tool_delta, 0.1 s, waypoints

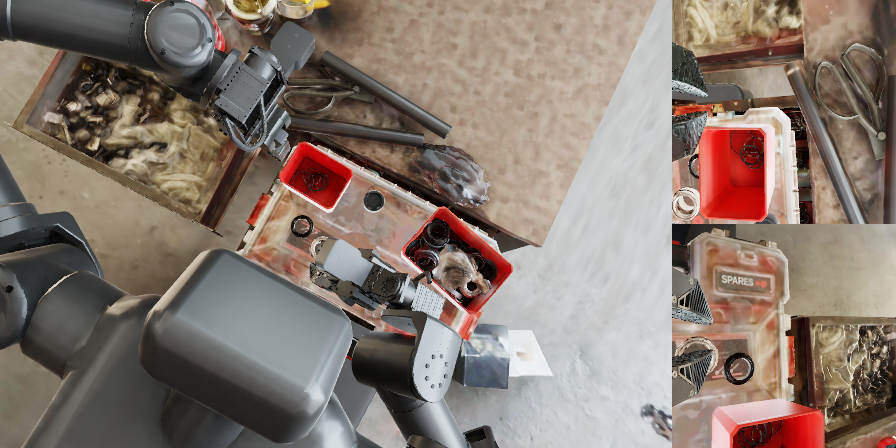R -26 976 74, -54 79 29, 49 1 87, 24. L -110 900 254, 0 100 0, 85 0 -53, 15. Camera 1061, 0 99 14, 100 0 0

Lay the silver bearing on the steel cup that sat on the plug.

R502504464499506500501 L500500500500500500501
